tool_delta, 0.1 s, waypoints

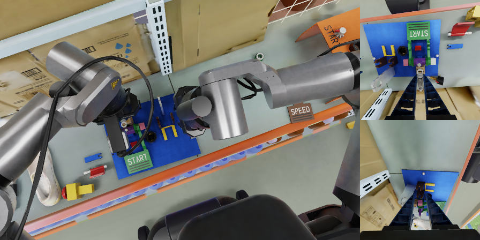R -7 753 153, -28 95 12, 29 20 -94, 28. L -156 757 150, 5 99 -11, -96 2 -28, 15. Camera 846, 0 98 19, 100 0 0

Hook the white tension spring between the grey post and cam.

R500499500500500500499 L506499501500502500485
